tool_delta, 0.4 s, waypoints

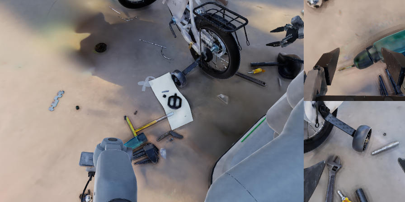R 589 739 733, -71 61 36, 46 2 89, 101. L -178 842 99, -21 98 -3, 3 4 100, 61. Camera 956, 0 89 45, 100 0 0

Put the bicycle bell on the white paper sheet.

L596407573507507457501
